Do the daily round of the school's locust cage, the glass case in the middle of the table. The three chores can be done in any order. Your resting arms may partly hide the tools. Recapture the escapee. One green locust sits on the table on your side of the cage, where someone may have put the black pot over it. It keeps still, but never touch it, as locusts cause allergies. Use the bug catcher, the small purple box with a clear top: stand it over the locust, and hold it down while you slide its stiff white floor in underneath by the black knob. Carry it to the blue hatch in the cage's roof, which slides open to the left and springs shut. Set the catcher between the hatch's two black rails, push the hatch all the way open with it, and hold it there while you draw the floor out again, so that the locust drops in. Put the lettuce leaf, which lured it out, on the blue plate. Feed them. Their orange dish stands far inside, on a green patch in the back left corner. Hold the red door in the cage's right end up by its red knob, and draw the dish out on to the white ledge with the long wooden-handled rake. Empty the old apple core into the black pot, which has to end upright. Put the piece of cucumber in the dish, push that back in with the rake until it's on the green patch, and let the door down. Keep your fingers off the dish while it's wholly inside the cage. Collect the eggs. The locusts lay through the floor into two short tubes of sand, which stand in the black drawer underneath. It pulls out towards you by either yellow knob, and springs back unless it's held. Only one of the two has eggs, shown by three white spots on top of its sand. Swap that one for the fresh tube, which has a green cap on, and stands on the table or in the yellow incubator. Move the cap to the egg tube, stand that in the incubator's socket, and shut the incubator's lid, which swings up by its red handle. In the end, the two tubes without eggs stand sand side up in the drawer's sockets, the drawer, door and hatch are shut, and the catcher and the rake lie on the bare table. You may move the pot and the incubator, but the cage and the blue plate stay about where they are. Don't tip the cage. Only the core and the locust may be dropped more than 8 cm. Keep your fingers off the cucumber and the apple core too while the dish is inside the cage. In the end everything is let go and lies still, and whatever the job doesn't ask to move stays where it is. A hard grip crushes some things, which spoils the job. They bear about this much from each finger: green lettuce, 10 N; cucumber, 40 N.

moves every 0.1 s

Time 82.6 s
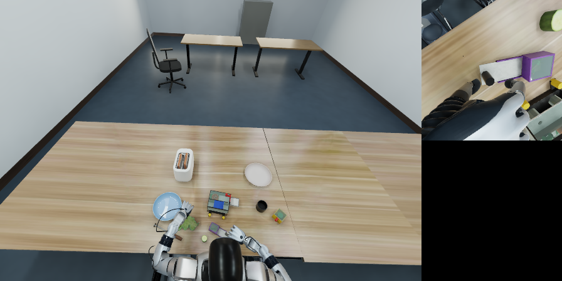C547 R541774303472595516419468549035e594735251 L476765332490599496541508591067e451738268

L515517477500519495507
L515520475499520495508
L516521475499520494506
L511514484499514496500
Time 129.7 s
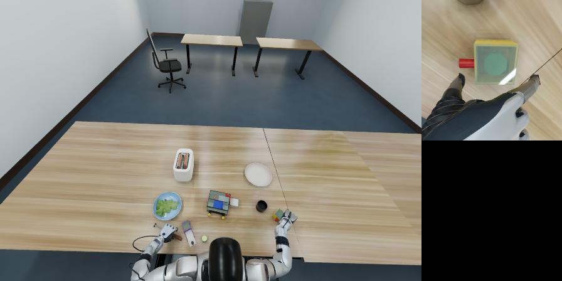C547 R632772330505600504572494569086e596730270 L456780305528596500535490593034e440717252

R500518500 L498517498
R500511500 L499512497
R499505502 L500505498
R498503502 L501503500
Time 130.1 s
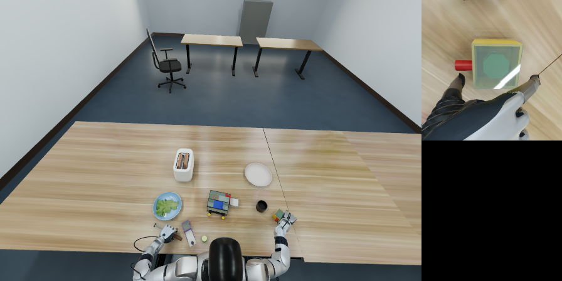C547 R632775330505600504572493569086e595731271 L455783304526596499535491593034e441720252

R498502502501499501460 L501501500500500500469
R498502502501499501460 L501501500500500500469
R498502501501499501482 L501501500500500500487
R498502501500500501487 L502501500500501500487
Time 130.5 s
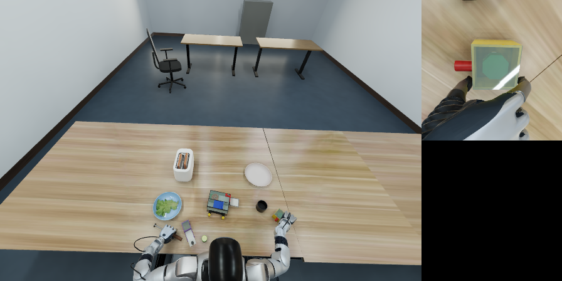C547 R632775330505600505572493569062e595731271 L455784304527596499535491593017e441720252

R497502501500500501487 L501501500500501500487
R498502501500500501487
R498502501
R498502501
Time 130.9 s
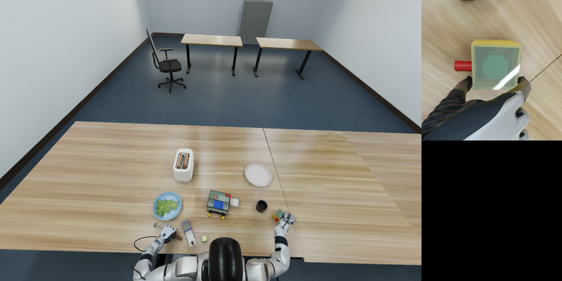C547 R632775330505600505572493569062e595731271 L456784304527596499535491593017e441720252

R498501500 L500490499
R498500500 L501481499
R498500500 L502480501
R496499498500498500490 L504480505
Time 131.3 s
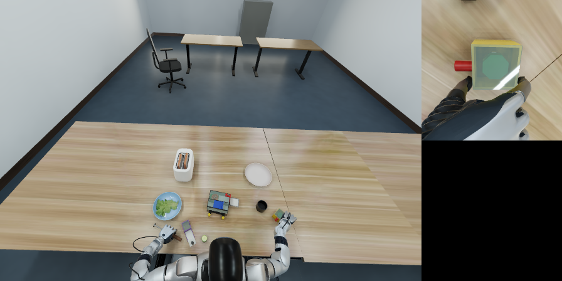C547 R632775330505600505572493569062e595731271 L456779303526597498536493593017e440716251

R494499496 L504482504
R494499495500497500490 L504484502
R495499496 L504486503
R496499496500498501490 L503487503
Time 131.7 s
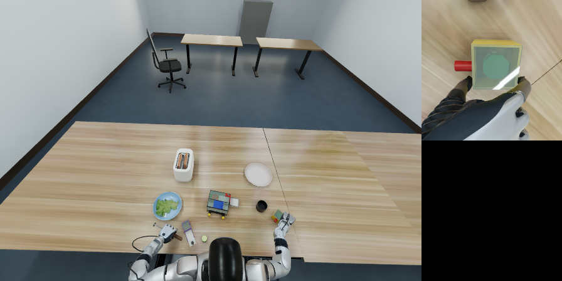C547 R630775329506600506570492571062e595732268 L457775303526596498536492593017e440711251

R497499496 L503488503
R497499496499498501490 L503488503
R497499496 L502489503
R498499497 L501491503
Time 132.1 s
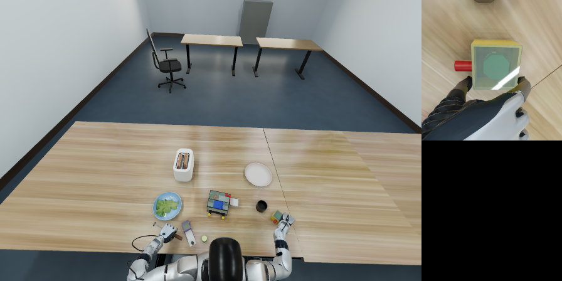C547 R629775328505600505568493573062e596731267 L457772303526597498536492593017e440708251

R499499498 L501494503
L501497502
L500497502
L500498502
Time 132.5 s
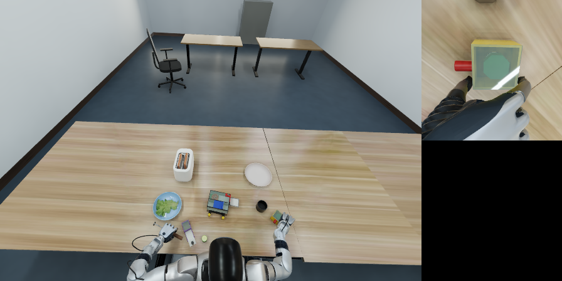C547 R628775328505600505568493573062e596731266 L458771303526597498536492593017e439707251

L500498502
L500498501
hold
hold
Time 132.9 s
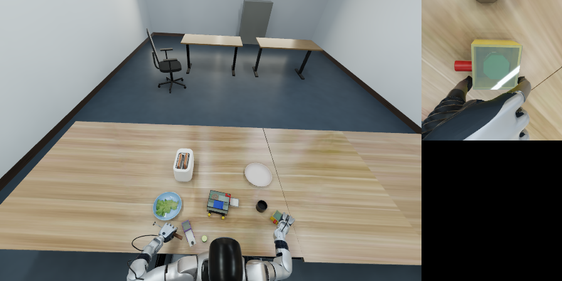C547 R628775328505600505568493573062e596731266 L458771303526596499535491593017e439707251

hold
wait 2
R496499494500497500490 L514500505500498500490
R491499489500494500490 L529500510500496500490
R488499489501493500490 L533500511500495500490
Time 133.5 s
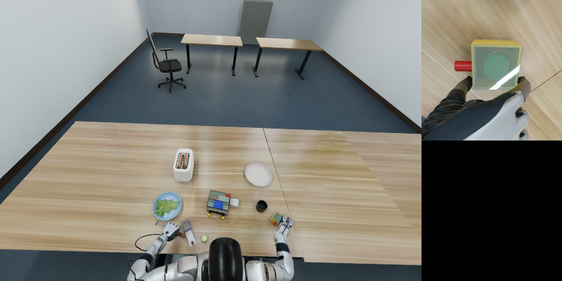C547 R627775324505600504566494575062e597731262 L463770306527596500533491594017e440710250

R485499491501492500490 L534500512500494500490
R485499491501492500490 L535501511499494501490
R485499490501492500490 L540501512499494501490
R489499495501495501490 L526502506499497501490
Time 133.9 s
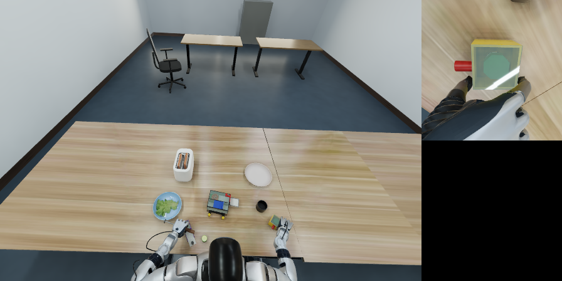C547 R623775320505600505559493580062e598730256 L476770311528596503525490596017e441719251

R489499495501494501490 L526502505499496501490
R488499493501494501490 L530502507499496502490
R485499490501492500490 L540499513500495501490
R489499494501495501490 L527501506499497502490
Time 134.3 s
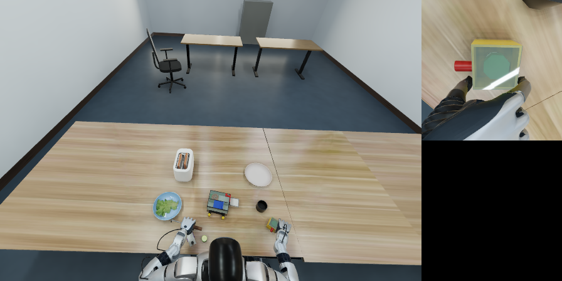C547 R619775317504600505554494584062e598729252 L487770314528596504520491598017e445730254

R489499494501494501490 L526502505499497502490
R489499492501494501490 L531501507500496502490
R486499489501492500490 L541497513501495500490
R489499494501495500490 L526499506500497502490
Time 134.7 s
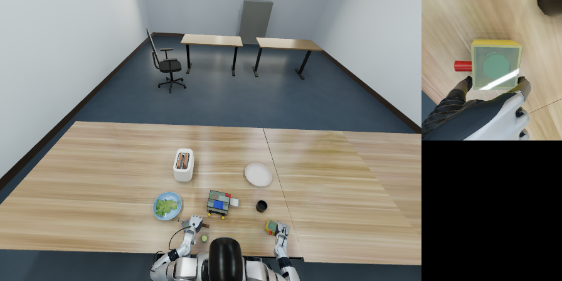C547 R617775314504600505549494587062e598727248 L496770317528596504515492599017e451740260

R489499494501495500490 L524500506500497503490
R489499493501494501490 L530500508501496502490
R486499490501492501490 L541497513502495501490
R490499493501494501490 L526499508501497502490
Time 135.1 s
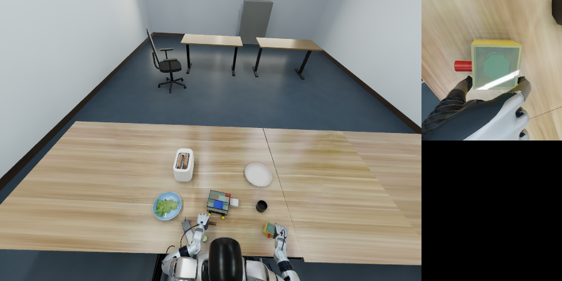C547 R613775310503600505542494590062e598725244 L508770321527596505509493599017e463748268

R489499492501494500490 L525504508501497502490
R487499490501493500490 L529509509501496501490
R486499490501493500490 L534508510502497500490
R491501495501495500490 L523518507502498502490
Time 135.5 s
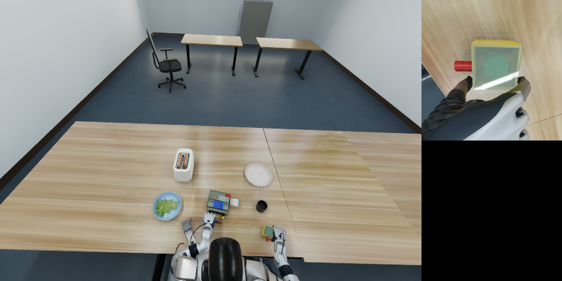C547 R609775307502600505537494593062e598723241 L517775324526597505503494600017e474751271

R495502499501497500490 L516526505503500502490
R498502500501498500522 L512525502
R499502500501499500522e498502498 L508514499e506502497
R499502499501499500514 L507507500502502499490
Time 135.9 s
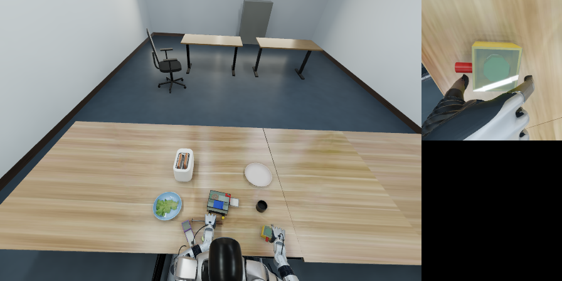C547 R608775307501600506534494594077e598723240 L517783325523597506501493600017e477753270

R500497499 L508503500502502499490
R501492499 L508503499
R499480500 L507503498
R499470500 L507503497
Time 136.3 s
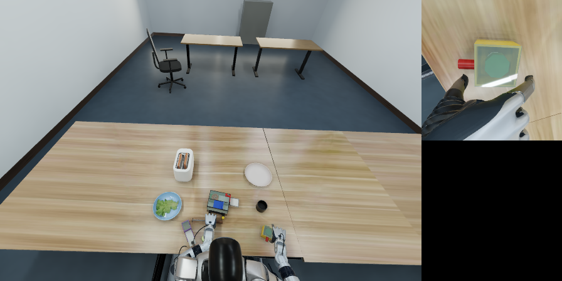C547 R608771306503600506533494594078e598722239 L518783326525596509500490600017e478753269

R484472502501498503500 L506502496499503500517
R471477506502495504500 L505502495499503500517
R470486505501495504500 L506502495499503500514
R468493504501494504500 L507497495
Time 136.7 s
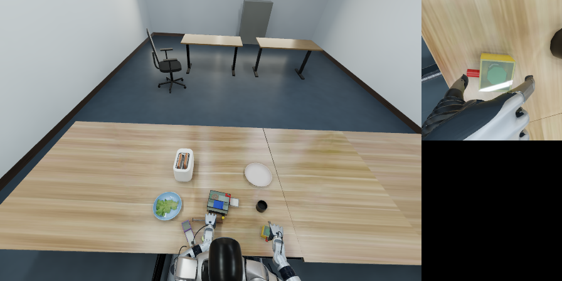C547 R599764308498600507529494596078e599719239 L518784326525596509500490600026e477753269

R465500504500493504500 L507494495
R461503504500492504500 L506491496
R459505502500492504500 L504483498
R458506501500492504500 L502474499503502500500
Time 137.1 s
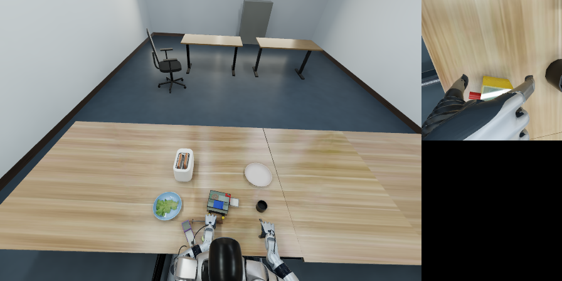C547 R588763311493599508521493598078e599722242 L518783324524597505502495600027e477753269

R459506502500491504500 L501468500504502500500
R459506502500491504500 L494466502506506500500
R458506501499491505500 L487465505508509501500
R458506501499492505500 L484465506510511501500
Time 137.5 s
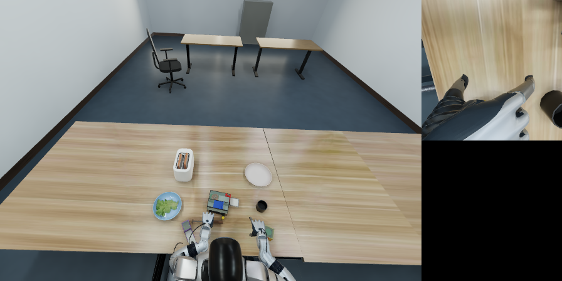C547 R572765313486599508510493599078e597729247 L512774324521597508507491599027e469750272

R458506502499491504500 L485467508510513500500
R457506502499491504500 L483469510510514500500
R458505502500491504500 L483471511510514500500
R458506501500491504500 L488470513510515500500
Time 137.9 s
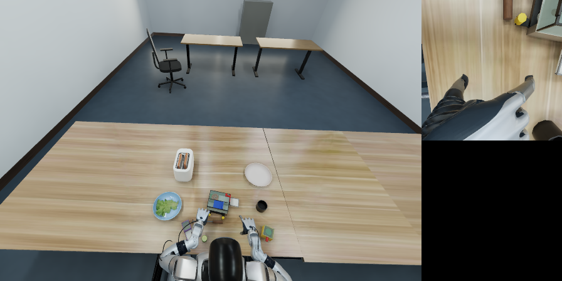C547 R558765316480598507501492600078e593737254 L504766327520597513522483596027e457743272

R458507502500491504500 L488471516509515501500
R459506502500492503500 L490472517509515501500
R458507504500495503489 L491472520508514502500
R458509505500498502489 L492473523507514503500
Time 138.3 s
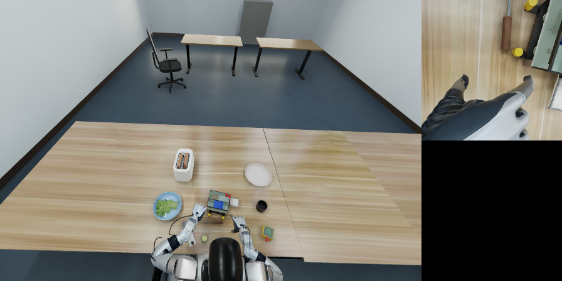C547 R544767318474596507494492599072e585743260 L499758333518597517538478590027e450734274

R460510505500499502495 L493474525507514503500
R462511506500502501482 L494476525506513503505
R466511506500504500482 L496479524505512503505
R470509506500504500493 L497481522505510503500
